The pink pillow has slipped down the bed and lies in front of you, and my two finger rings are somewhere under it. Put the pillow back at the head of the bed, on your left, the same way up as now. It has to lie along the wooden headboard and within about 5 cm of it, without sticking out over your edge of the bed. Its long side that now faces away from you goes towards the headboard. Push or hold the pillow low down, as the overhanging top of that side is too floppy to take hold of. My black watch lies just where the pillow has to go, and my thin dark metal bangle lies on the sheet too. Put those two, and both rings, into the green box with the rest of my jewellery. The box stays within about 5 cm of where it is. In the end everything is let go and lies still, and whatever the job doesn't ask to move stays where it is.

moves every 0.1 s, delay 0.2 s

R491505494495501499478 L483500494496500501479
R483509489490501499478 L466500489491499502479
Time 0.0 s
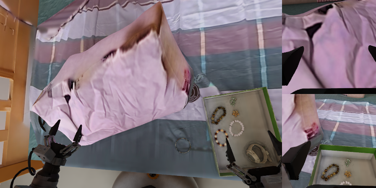C572 R534626241480531593598498522099e540587082 L396627249516529594599499483099e363600089

R470510484486501499484 L449496484488499503486
R466512481483501498495 L442494482487499503500
R461511479483501498500 L437495482486498504500
R462511480483501497500 L438497482486499504500e462470499
R461512481482501498500e539488522 L437503485486499504500e455466504
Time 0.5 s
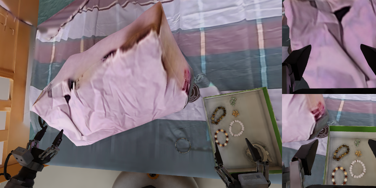C572 R523634232486556582598500517078e545584084 L371628240514550585599498485079e352592087

R462511482483501498500e581464548 L435512487485499504500
R462517480482499497500 L435522493486498503500
R462521479481499497500 L436529499488498503500e460471521
R465524484481499497500e538497585 L442538505489498502500e458469527
R468526488482500497500e518511582 L444545508490498503500
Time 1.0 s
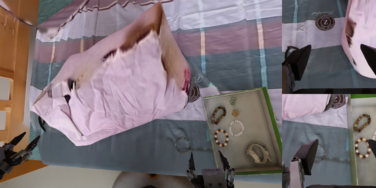C572 R506643221492581559599501512078e564578105 L341635235511570571599498486079e334579093

R475532496483500497500 L448549510491498502500
R477537502485500498500 L451548513492498501500e469481542
R485534506488501497500 L457542511493498501500e471477541
R490529506490501498500e490513540 L460537508494498503500
R495516504495500499500e496503523 L477521503496499501500
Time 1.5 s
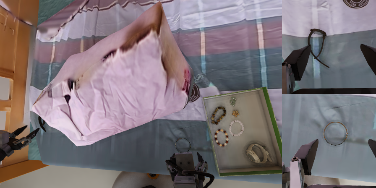C572 R493659218496595532600500510078e569584137 L318657241508580560599499488079e318569108

R501506502 L491506501e496495507
hold
hold
L499502498
hold
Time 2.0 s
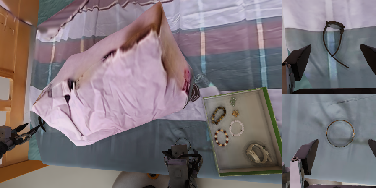C572 R492663219497596528599500510078e567587145 L313662242507582557599500488079e313566116

hold
hold
hold
R500509501500500500495 L500508505500499500489
R500519503500500500495 L500517509500499500489
R499525501e500498510 L499519512500500500493
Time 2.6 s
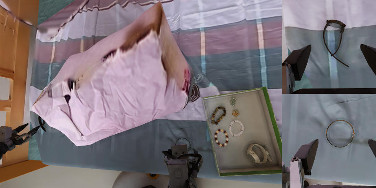C572 R492664220497596529599500510076e567587145 L312664242506582557599500489076e313566117

R499525500e502495514 L497519513e494499521
R501524501 L497519513500499501500e495500521
R501525501 L497519511
R499516500499501500474e501496512 L499511507500499500460
R500506498499501500474e505489516 L498503503501500500460
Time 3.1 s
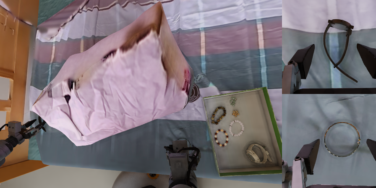C572 R491676221497596529599500510073e567586148 L312674248506582557599500490069e312568125

R501501500500499499481 L499499502501500500468
R501502498499499499488 L500500500500500500487e497495503
R501502498499500500488 L501500500500500500487e497495503
R501502498499500500488 L501500500500500500488
R502489497 L502487499
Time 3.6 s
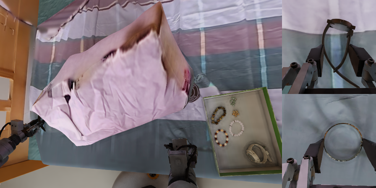C572 R491677222497596528600500510059e568584152 L312675249505581558600500490038e312569126

R504476496 L504474498
R502467500 L505467500
R501465501e513477510 L507468500
R500478501e510482510 L505481500e494480500
R500491503 L504493501e495486505
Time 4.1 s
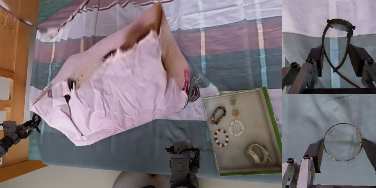C572 R493667219498596527600500509059e570581152 L312664247505582557600500491038e310563124

R498499500 L502500500
R498499501 L502500501
R499499501 L502499502
R499499501 L501498502
L501499502
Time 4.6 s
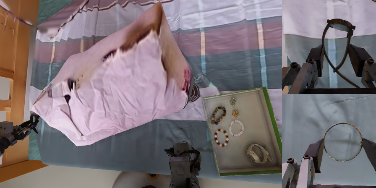C572 R493665220498596527600500510059e572577154 L313663247505582557600500491038e309559124

hold
hold
hold
hold
R510487498 L509491491500501500490
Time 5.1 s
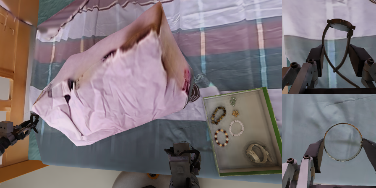C572 R493665220498596528600500510059e574574153 L313663248505581558600500491038e309558122

R520475497 L519482483
R538470498 L531475473499503500490
R547472496500499500490e526441478 L537469469500504500490e508487464
R557482494498498498490e522438475 L541466469501505499490e509483464
R559491493497497498490 L542467467500505499490
R560502492496498498490 L544468469500506500490
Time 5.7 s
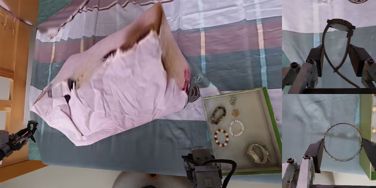C572 R511653217496596526599501512059e582556145 L326649235507581558599500487038e313555109

R559508494497499498490 L548469472500509500490e509479475
R541523495 L553474477500513499490e502472488
R525536495498500499490 L556479480500515499490
R508541495 L558484485500518500490
R505539498 L560487489499520500490e488479518
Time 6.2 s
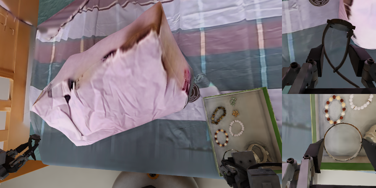C572 R533660215497597522599500515059e585542138 L350636223517581556595500470038e316546100

R501532498 L560493494499522500490e481479534
R502527497 L561497497500524500490
R502515499499500500514 L558501500500525500490
R502506498499500500508 L556503502499525500490
R502501500500500499506 L553506505499524500490
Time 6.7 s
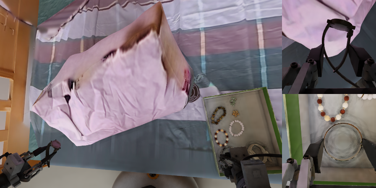C572 R534675215496598521599500515061e584549141 L381632221538581544576501434038e309540117

L551506508500524500490
R500483500 L549507508500524500490
R500466500 L549507509500524500490
R501451504 L549507509500524501490
R499446503 L549507509500524501490
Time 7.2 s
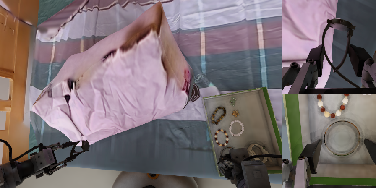C572 R534669214497598520599500515067e584547139 L410634223554581523539500408038e307537154

R483451505504495501500 L549507510500524501490
R468458507506491502500 L548508511500523501490
R451469506507486504500 L548507512500523500490
R443477507508483504500 L548508512500524500490e551494563
R438481506508483505500 L547508513501523501490e556495558
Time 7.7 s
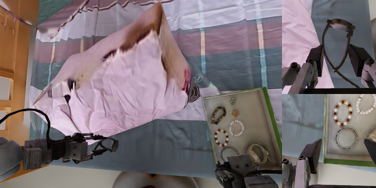C572 R523646217492596528597501526067e585538137 L437637226558581496494499400038e322534193

R438480506509483505500 L546508515501522501490
R439480507509483505500 L540506514501519501490
R438481506509483505500 L533506513501515501490
R440481506509483505500 L517504509500508500490
R440481506509483505500 L504503506
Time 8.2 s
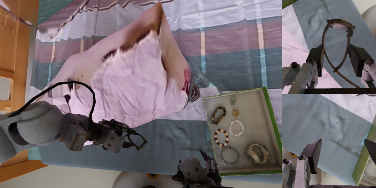C572 R492637221473589538584502554067e584544144 L460639230552581475456500410038e346534216

R450484506508486504500 L497503503
R458487504506488503500 L498501500
R478493502503493501500 L498501499
R494498500 L498501499
hold
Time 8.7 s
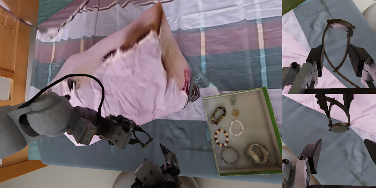C572 R469629223458582540569500572067e582551155 L461640232552581474455500411038e351534219

hold
hold
R495510506500500500493
R489520512500501500493
R486526515499501500494
R485527515e487512530
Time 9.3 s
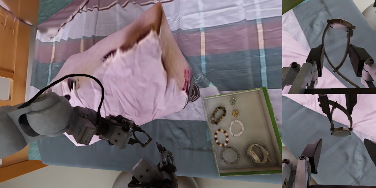C572 R467633225459581541569499572062e580553159 L461640231552581474455500411038e351535219

R493516510500500499463e493499522
R500507502500500499464
R501501501500501500474
R500500500500500500487
R500500501500500500487
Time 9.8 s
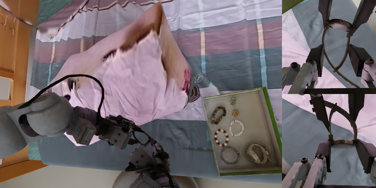C572 R463639229459582540570500572037e577557168 L461640231552581473455500411038e351535219

R500500501500500500487
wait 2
L500500501500500500525
L500500501500500500525
L500500501500500500519
Re500494504 L500500500500500500505
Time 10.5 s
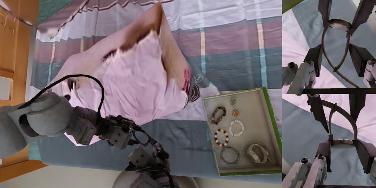C572 R464640229459582540570499572037e577556167 L461640231552581474455500411057e350534219

R517501502500506500490e506487492 L489486503500498500500
R536502505500511500490 L477473506500496500500
R553504507500516500490 L460479496501486499460
R561504508500519500490 L450493480500477498460
R565504508500520500490 L446503465498474498460
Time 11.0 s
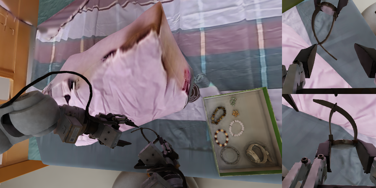C572 R476640232465582546579500561037e580551161 L452633235555581481466502406050e339532209

R565504509500520500490 L451503464499475497469
R566506509500520499490 L452503465499475497480
R566507510500520499490 L451504466499474497494
R566508510500520500490 L452505468500474497500
R567508510500521500490 L451507471500474497500
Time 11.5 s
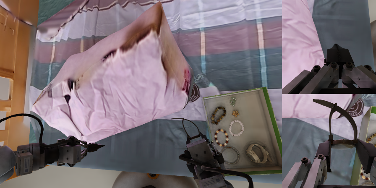C572 R508643237483582555596500529037e585542145 L423635222561579511516502401000e312535171

R568510510500521499490 L450508477500474496500
R567510510500520499490 L448510483500474496500
R566513509500520500490 L444514492501473496500
R565515510500519500490 L441516498501473496500e517506429
R546527506500513499490 L438521506502474497500e516509449
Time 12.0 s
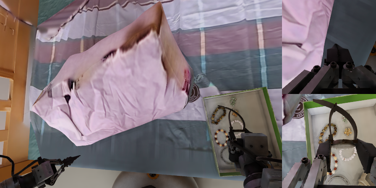C572 R541648242503582557600501493037e585539140 L395640214553574541561501421000e306539125

R527538503500508499490 L439522516503475497500
R510546498499503500490 L443526521503475498500
R506545498e496526512 L447527525503474499500
R503538497e496525508 L463528528502473499500
R502529499 L474528532502473499500e495532526
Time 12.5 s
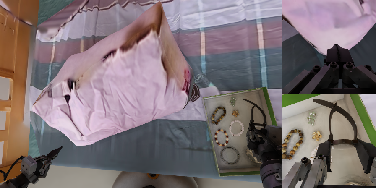C572 R553666245511582557598500481037e584544144 L365651222531569566591500458000e311545109

R503514501500501500515 L485524531502477499500e499539523
R502505500500501500515 L488522529502479499500
R501501500500500500512 L495511517502489500500
L500504505
hold
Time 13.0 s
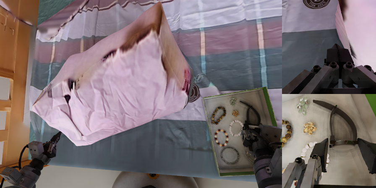C572 R553673245511582556598500480050e583550147 L356662236504566575600500496000e311559117

hold
hold
hold
R500482498
R500464496
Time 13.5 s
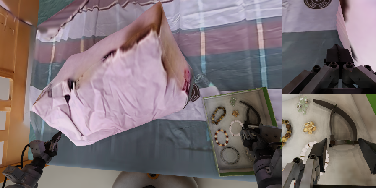C572 R553673244511582556598500481050e584548145 L356662236503566575600500496000e311561117

R498448500501499500500
R494443502502497500500
R482457524504488501460
R471474543505480502460
R469489554506477502460
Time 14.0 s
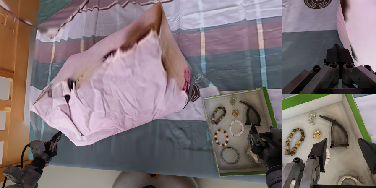C572 R550652246506581558599501489040e585541141 L356662236503566575600500496000e311562117

R472496558506476501479
R472501558506475501493
R474500560506476502500e489535536
R475502559505477501500e484536540
R475501560506477502500
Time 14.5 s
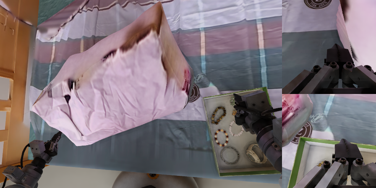C572 R531650274473574561593503537000e581551155 L356662236503566575600500496000e311562117

R474510556506477502500
R475518552506478501500
R478530536503482500500
R484534525502488500500
R497524512501495499500
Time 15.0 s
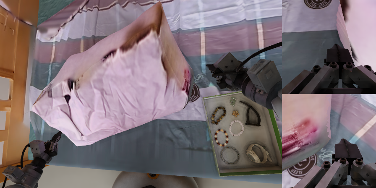C572 R512655298445567550568501573000e569565178 L356662236503566575600500496000e311562117

R505510504
R506501501
hold
hold
R489508498 L506506511500504500500
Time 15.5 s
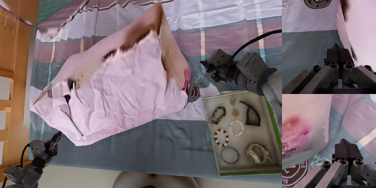C572 R511661301443567548565500576000e561570186 L356662236503566575600500496000e312563118

R478516495 L512512522500508500500
R473515492 L511509520500506500500
R478509493 L510506512500503500500
R485503495 L513503507
R484502494 L513501505
R488501495 L508500503
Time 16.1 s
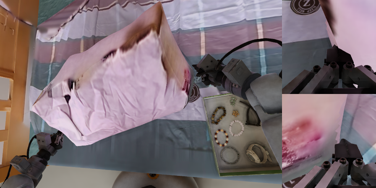C572 R503666300444567549565499576000e560572186 L362666244510566574599500487000e313569121

R489501495 L506499501
R490501495 L505498500
R490501496 L504498500
R490501496 L504498500
R490501496 L505498500
R490501496 L505498500
R490501496 L504498500
R485500497 L503498500
R480500499 L501497501500500499500
R472500503500497502500 L494497501500499499500
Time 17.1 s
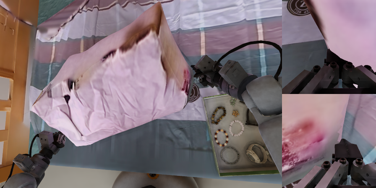C572 R503666300445567550566498575000e559572186 L362666244509566574599501487000e314571122

R465500506500496502500 L489498501500498499500
R457500510499496502500 L482498501500498499500
R452500512499495501500 L479498500500498499500
R444500514499494501500 L472498500500497499500
R441500515499495502500 L470499498500496499500
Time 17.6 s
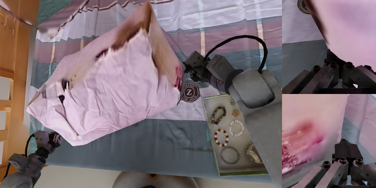C572 R491666306444567549564498576000e552574192 L353666245505567574600501492000e312567121

R438500513499495502500e463512522 L467499496500496500500
R439501511499494501500e462512520 L468499493500496499500
R437501507499495502500 L467499490500496499500e500489488
R438501504499495502500 L467500488500496500500e502491485
R437500501499494502500 L467499485500496500500
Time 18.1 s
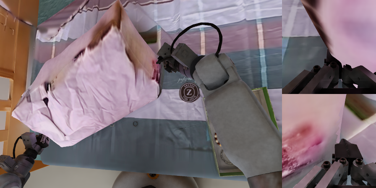C572 R467666315442567545560498580000e536578202 L335666242499567574600500501000e311560119

R437500499499494502500 L468499483500496499500
R437500495499495501500 L468499480501496499500
R438500493499495501500 L468499479501496499500
R442499491500495502500 L470500479500496500500
R448500491500495501500 L474499482500496500500
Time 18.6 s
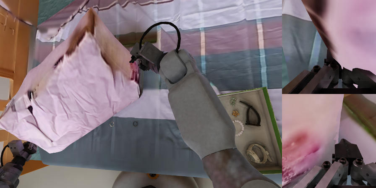C572 R441666316439567541555499583000e520579209 L316666232493566574600500509000e312555110

R457500491499496501500 L482498486
R462499491499497501500 L485499488500499499500
R472500491499497501500 L491498493e505501491
R477500492499497501500 L494499495500499499500e504502492
R484500493
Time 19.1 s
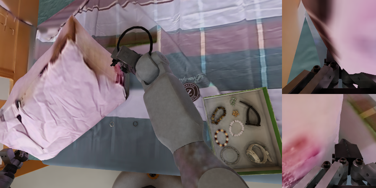C572 R425666314437567539552499585000e509579211 L305666224489567574599500514000e315553104

R488499494 L502499501
R490499494 L504499501
R490499494 L504499501
R490499494 L504499502
R490499494 L503499501
R490499494 L503499501
R490499494 L503499501
R501496497500501501500 L496494490
R512492500500503501500 L489489478
R523488499500506501500 L495480465498500501500
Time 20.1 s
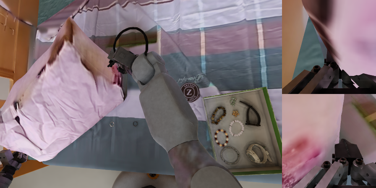C572 R424666314437567539552499585000e511580210 L305665223490567574599499514000e317551099

R530485499500508501500 L507473458496500501500
R534481493500509501500 L522465457495502500500
R537477490500510501500 L527461456495502500500
R533478489500509501500 L542465468495502499500e535474461
R525480491500507501500 L554471480495501499500e534487467
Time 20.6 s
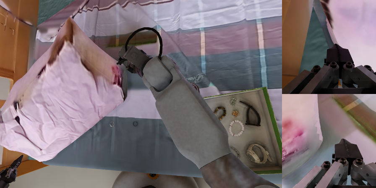C572 R443659314445567549565499576000e527580205 L310650202491571570599500513000e326540085

R510488494500503501500 L563481504497501499500
R501495497 L565492517498500500500
R497500498 L568498525499500499500e489534511
L567500526498500499500e484544519
L565499528
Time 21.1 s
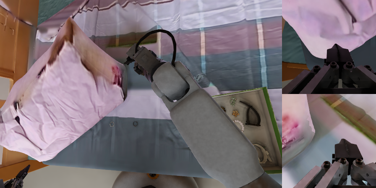C572 R449654311447567552570499572000e538580200 L339644202491577564599500513000e332542080

L566499527499500499500
L564503526
Re503494503 L563503529499500499500e482566570
Re503492504 L561510530498499499500e500577571
L558512533499499500500
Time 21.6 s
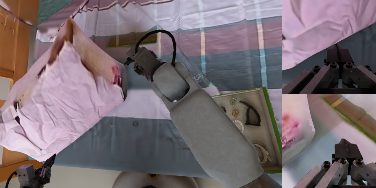C572 R449654311447567552570501571000e538580200 L372646216491579561599500515000e326571100

L554520535499497500500
L551525537498496500500e550568553
L546532538498496500500e546550556
L542534540499495501500
L534532532498495501500
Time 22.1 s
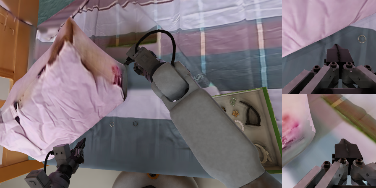C572 R449654311447567552570500571000e538579201 L400655234489580559598499520000e341606128

Re503493503 L529528527497496501500e534519535
Re502494503 L512517514498497502500e515507522
L501508504
L497504499
L498502500
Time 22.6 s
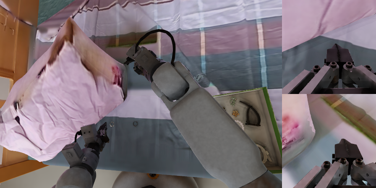C572 R449654312447567552570499571000e538577202 L412665245486582556597500525000e357617143

L498502500
L498502500
hold
hold
hold
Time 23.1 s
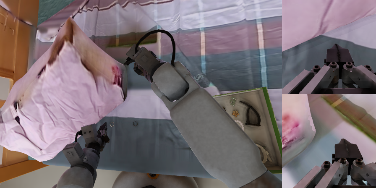C572 R449654311447567552570500571000e538577202 L412665245485582556597500525000e357617143

hold
L492501510500498500500
L484502521500496500500
L478502527501494500500
L477503527501493500500e496497519
L469502529502490502500e496496520
L462499532503489504500
